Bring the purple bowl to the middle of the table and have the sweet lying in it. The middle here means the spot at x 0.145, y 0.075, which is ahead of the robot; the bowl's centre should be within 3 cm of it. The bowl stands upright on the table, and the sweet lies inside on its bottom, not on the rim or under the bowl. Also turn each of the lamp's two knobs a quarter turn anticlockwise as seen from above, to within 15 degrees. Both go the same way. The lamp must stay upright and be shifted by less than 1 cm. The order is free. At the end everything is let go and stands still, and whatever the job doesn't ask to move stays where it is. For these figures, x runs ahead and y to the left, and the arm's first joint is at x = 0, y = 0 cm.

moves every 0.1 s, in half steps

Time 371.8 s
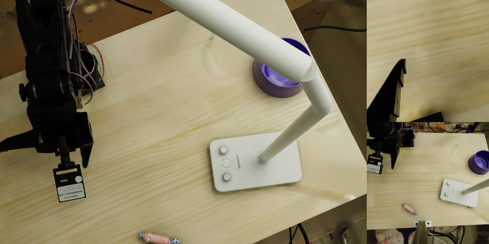C579 R459704272508585448402497481115

R515500500503484503491
R532500502509468506491
R538500506510460506483
R539498509509462506488
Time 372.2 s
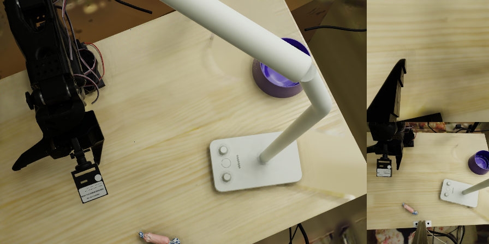C579 R465705273515588455408496462101

R539498511508462507483
R536498512508460507489
R537498510507460509484
R539498509507460509489
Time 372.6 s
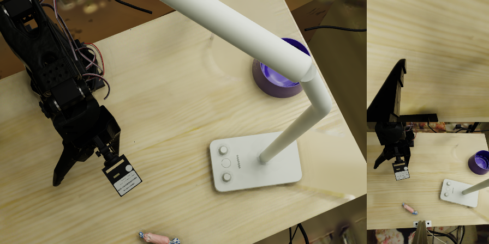C579 R473704274521591464422493438083

R538498508507462509484
R538498508506462511489
R538498508505460510484
R538496508503460510489
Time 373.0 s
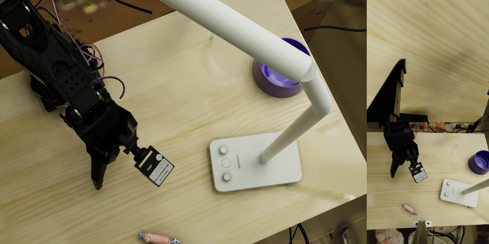C579 R480704276523593473443491419064

R538496508505462510483
R538498508504462512489
R538498508502462511484
R538498506502462511489
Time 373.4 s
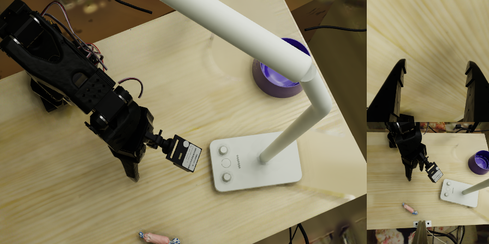C579 R488704277522596481468488406046

R538498508502462511484
R535498509502462511489
R535498509501460513487
R535498509501460513492
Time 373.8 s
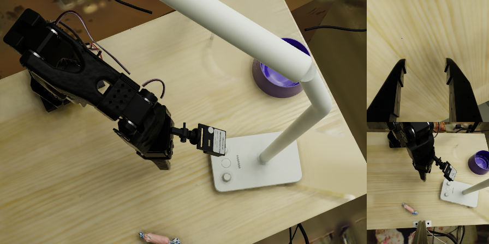C579 R496703278521597486496486401029

R535498509501462513495
R535498509501462513500
R535498509502462511500
R533500509502464511500
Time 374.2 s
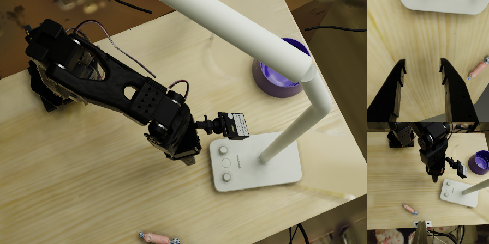C579 R503702279516598490523487404026

R519500505502478507500
R515500506502480507500
R519498507501476509500
R520498508502478507500
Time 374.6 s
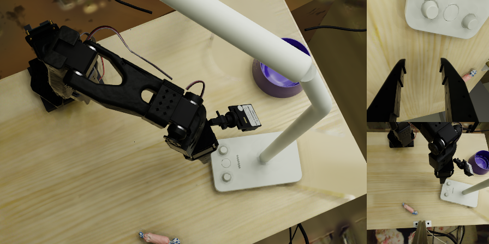C579 R508702279514599493538488408026

R512500507502486505500
R510500506502486505500
R511500504502484507500
R513500505502484507500
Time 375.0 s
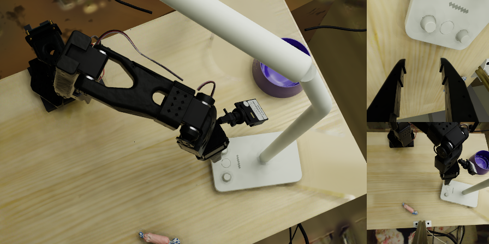C579 R510702279511599494548489413026

R514498508502484505500
R508500507500488504500
R502500505501494503500
hold
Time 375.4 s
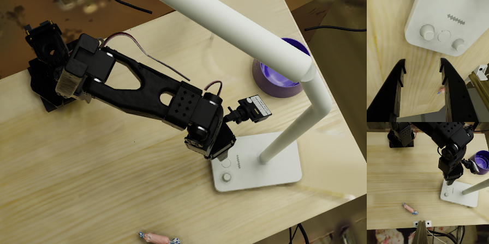C579 R512702280510599495553490416026

hold
R499498504
hold
hold
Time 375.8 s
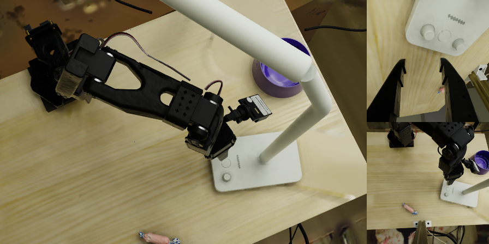C579 R512702280510599495553491416026

hold
hold
hold
R512506496
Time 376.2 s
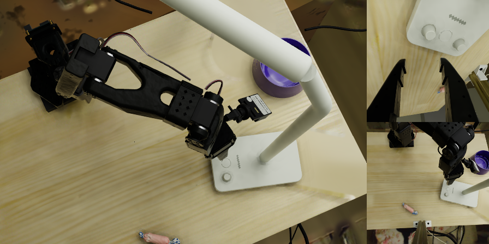C579 R512702280510599495553491416026

R519512495501500503500
R519512495
R517508496501500503500
R510504497
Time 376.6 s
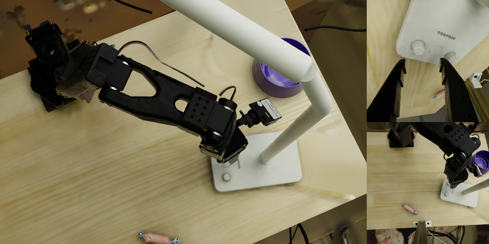C579 R516704279508600496554492416026

R504508500
R500512500
R500514500
R500512500
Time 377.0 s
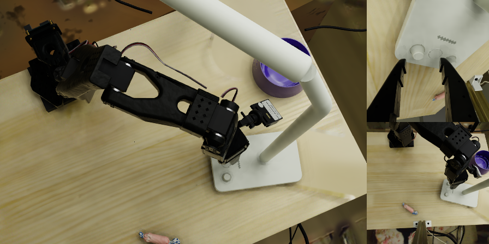C579 R516706279507600496554493416026

R500514500
R500510500
R500504500
hold
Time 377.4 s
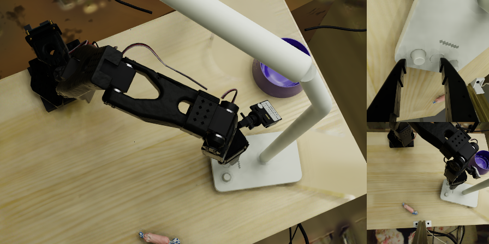C579 R516707279507600496554493416026

hold
R500506496500502500495
R500510489500502500495
R500510489500502500492
R501506492500502500492
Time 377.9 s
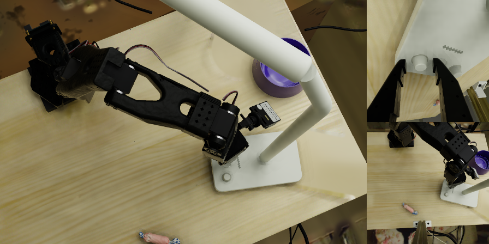C579 R516709279506600497555494416019

R501502492500502500492
R498502495500502500493
R496502494500502500494
R496502494500502500495
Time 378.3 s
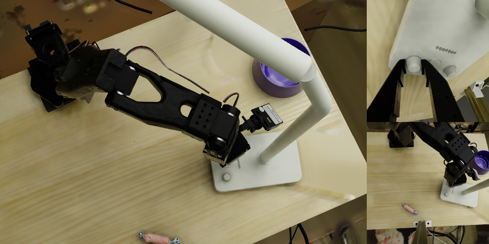C579 R517709278507600496554493416011

R497500497500502500495
R497500497500502500495
R499500497500502500495
R498500499499492502506
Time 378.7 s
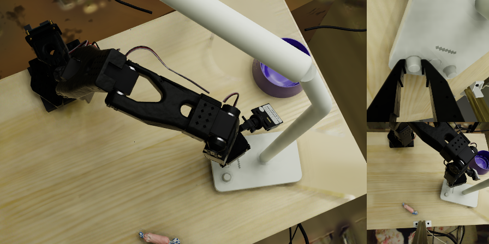C579 R517709278507600496555493417011

R499500497500486500500
R501500498498476499500
R500500500497468501500
R497502501499466504500
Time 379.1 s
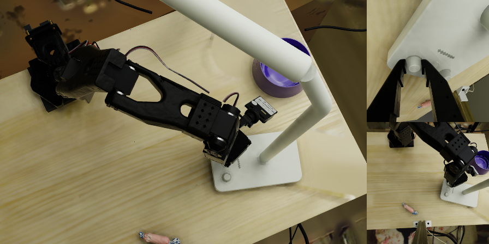C579 R517709278508600496569492428011

R500502500499466502500
R501500498498466499500
R500500500497466501500
R498500499499466502500
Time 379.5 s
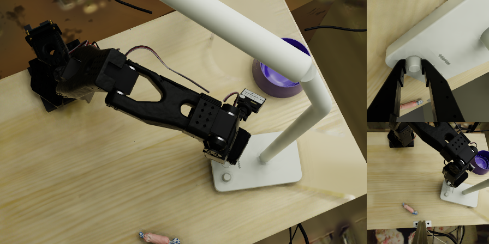C579 R517709279508600496587492452011

R500502500497466501500
R499500497497468501500
R498500499497466501500
R498502499497466501500
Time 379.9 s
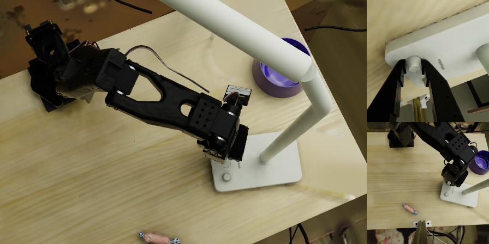C579 R517709279508600496597492477011

R498500499497468501500
R498502499499466502500
R498502499499466502500
R498500499497468501500
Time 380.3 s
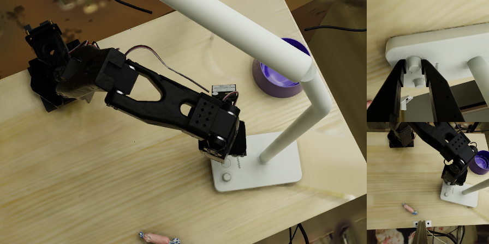C579 R517709280508600496600493504011

R499500497497466501500
R499500497497466501500
R499500497497468501500
R499500497497468501500
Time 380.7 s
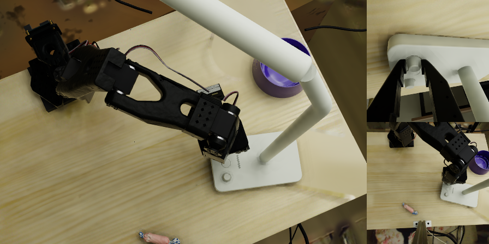C579 R517709280508600496595494530011

R499500497497466501500
R499500497498466499500
R499500497498466499500
R499500497499484502500
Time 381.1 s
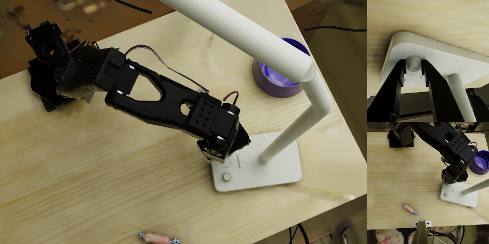C579 R517709281507600496585496553011

R497502497
R500500496
R500500496
R501500496
R500502496
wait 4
R497502497500500500514
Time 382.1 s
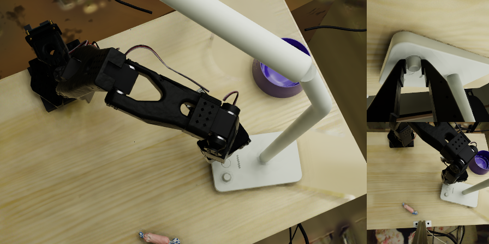C579 R517709280507600496585496553013

R495500496500500500511
R497494497500500500511
R500490506
R500478506
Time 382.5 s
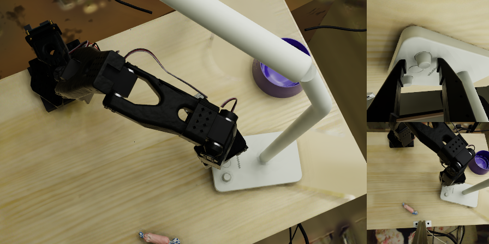C579 R515709279506600497586497550024

R499466508
R508466484496494494500
R514474465495494491500
R511484468496496494500
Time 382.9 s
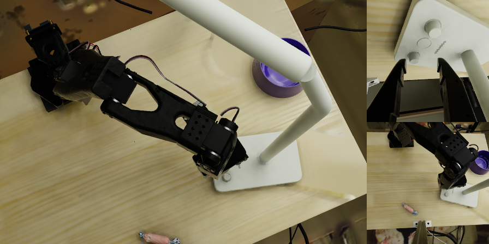C579 R516704274508600495586496551025

R508498480497494497500
R509504482497494497500
R510506487499494497500
R508504490498494499500
